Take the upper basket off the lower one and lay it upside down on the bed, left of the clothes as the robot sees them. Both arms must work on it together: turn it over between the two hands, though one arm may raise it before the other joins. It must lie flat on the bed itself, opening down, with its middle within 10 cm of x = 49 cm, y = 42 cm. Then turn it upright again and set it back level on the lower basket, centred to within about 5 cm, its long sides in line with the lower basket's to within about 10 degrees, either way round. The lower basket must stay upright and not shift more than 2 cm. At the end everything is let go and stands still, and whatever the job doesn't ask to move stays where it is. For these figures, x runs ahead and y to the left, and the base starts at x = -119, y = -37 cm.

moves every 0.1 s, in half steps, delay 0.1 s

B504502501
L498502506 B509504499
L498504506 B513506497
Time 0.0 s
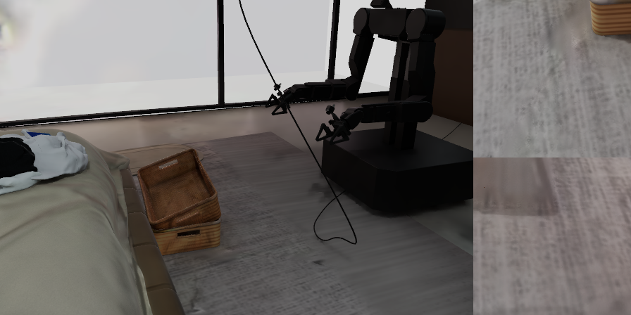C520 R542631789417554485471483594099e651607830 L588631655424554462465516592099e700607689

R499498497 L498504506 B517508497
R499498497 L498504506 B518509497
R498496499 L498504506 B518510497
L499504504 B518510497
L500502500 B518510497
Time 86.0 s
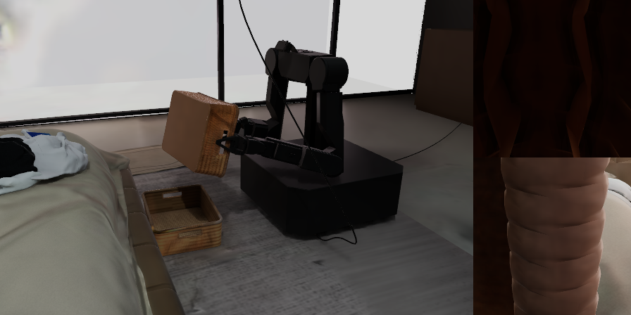C520 R439626704417486447446500584008e540652773 L480623619412484456455501589009e596650638

R487534520519504471492 L486542518518510468492
R485530520519504471492 L483534514515510470492
R482524516519504471492 L481528514516508472492
R478520515517504470492 L480524511516508472492
R481524514517504470492 L480526511516508472492
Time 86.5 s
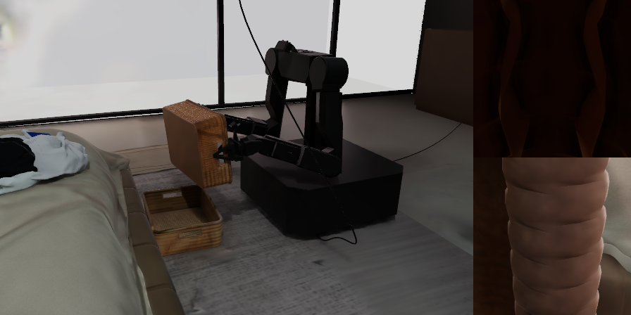C520 R438636705417521448447502585008e537652772 L477635619411520458457499590009e592649635

R480530515517506470492 L478528510515510470492
R480534515518506468492 L478532510515510470492
R481534514519506467492 L479530508515508470492
R480538511519506467492 L480532507516508468492
R479540508517506466492 L478534506516508468492
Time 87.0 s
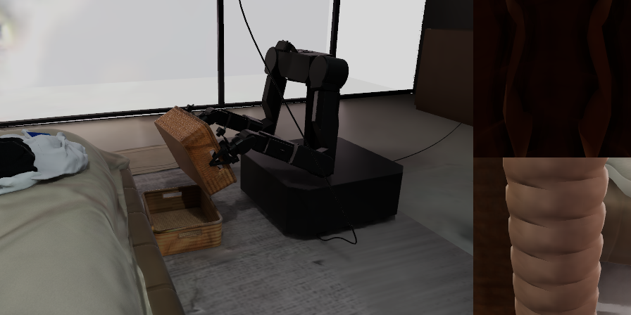C520 R436643705428554457451503587008e528650768 L473645618423555468460496592009e582646630

R480544507518506464492 L479536504516508468492
R480546507518506464492 L479538504516508468492
R480548507518506464492 L479538504514508467492
R478552506517506461492 L478540506515506465492
R477554508518506462492 L478544506515506465492
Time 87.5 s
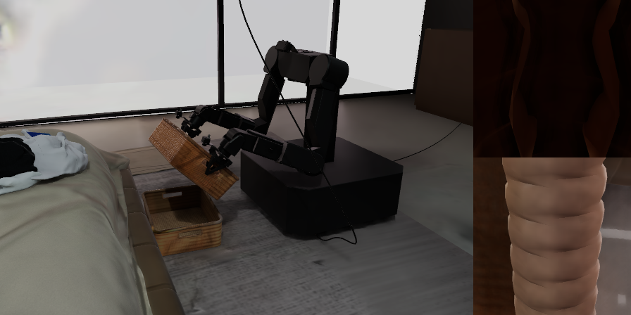C520 R434651704448579468454506589008e517647762 L470654617443580480461495592009e571642626

R475558509518506462492 L477548508517506466492
R476562509519506460492 L478552510518506464492
R473570508520504459492 L476558509518504464492
R470574509519504460492e435462489 L476560511518504464492
R470578509519504460492e432458491 L477564512517504466492e439462485
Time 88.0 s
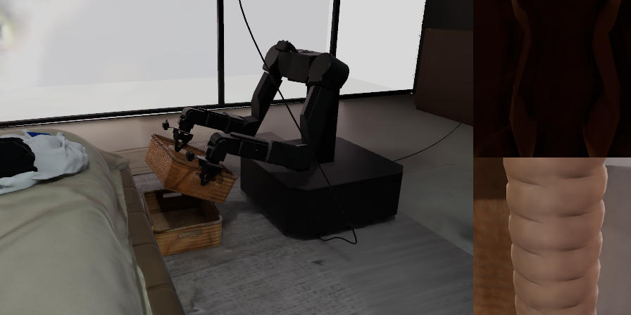C520 R430661702472594479456507590008e506641756 L467665615468594491460495591009e559636623

R472576514518502464492 L478562517517504470492e441462486
R478566517515502470492 L480548517511504474491
R482556516513504475492 L482538516510504482491
R487548516509504480492 L486534518508504486491
R492546514508504482492 L489528515507504488491
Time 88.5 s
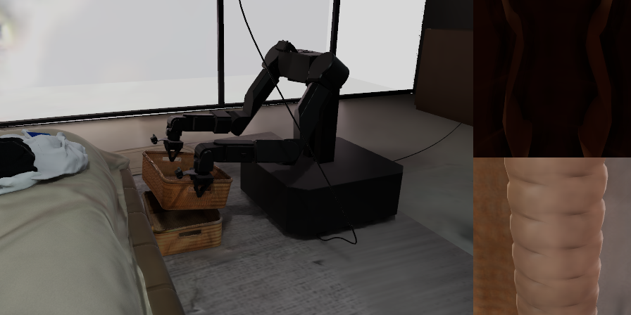C520 R424672701492599489456506590008e494633752 L464676615488599501458494590009e548629621

R494540515507504483492 L489520515507504490491e473476493
R494534515506504485492e473478502 L489516515507504494491e475476492
R494530513505504489492e477478503 L488510512504504495491
R492528518507504490492 L486512518504504495491
R492530523507504488492 L482512521506504496491
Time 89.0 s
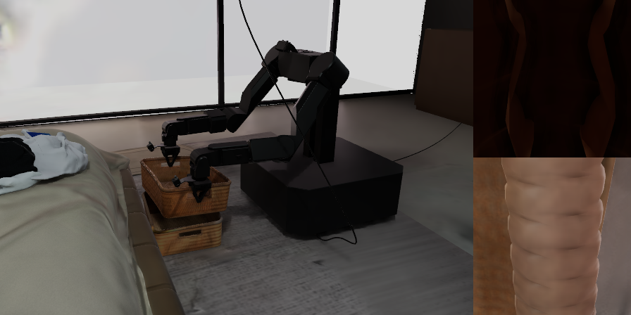C520 R423677700499600492456507590008e489628750 L463681614495600504456495590009e544625620

R492526523505506489492 L484508522506504496491
R498522521504506491492 L488504519504504500491
R502518520501506494492 L490500518e490492498
R501516518502504494492 L490498518504506502491e493492497
R501516518502504496492 L489494515501506503491
